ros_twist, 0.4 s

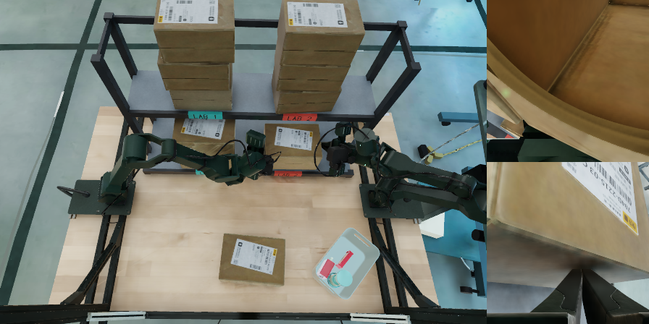R 173 -256 119, 56 64 -52, 69 -1 73, 0. L 169 -44 111, 78 -49 -38, 41 -5 91, 0. Camera -331 45 1028, 43 -2 -90, 0 -100 3

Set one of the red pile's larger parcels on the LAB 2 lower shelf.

right_twist: {linear: {x: 0.001, y: -0.010, z: -0.027}, angular: {x: 0.00, y: 0.01, z: -0.03}}
right_gripper: {position: 0.000}
left_twist: {linear: {x: 0.004, y: 0.010, z: -0.023}, angular: {x: 0.00, y: -0.02, z: 0.02}}
left_gripper: {position: 0.000}
